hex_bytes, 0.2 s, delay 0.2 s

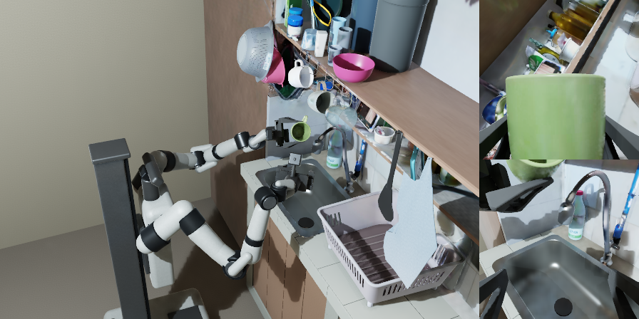R 215 1119 1567, 31 14 94, 95 1 -31, 89. L 230 1033 1697, 88 -30 -37, 8 87 -49, 70. Base. Camera 1000, 0 56 83, 100 0 0

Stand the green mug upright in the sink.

8258157FA7C38087F10297658F97C47998D576FAC2800800800
